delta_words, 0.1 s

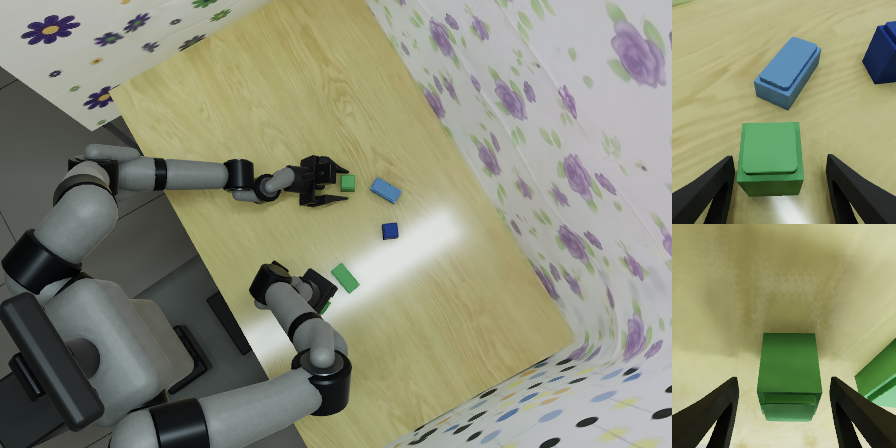R -40 1477 3, 29 93 -22, 58 1 81, 56. L 9 1489 268, 88 48 -2, -2 -1 -100, 56. Camera 1512, 0 99 12, 100 0 0

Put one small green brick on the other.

R right 1 down 4 away 1 tipaway 0 open 2 L right 4 down 4 away 2 tipaway 0 open 1
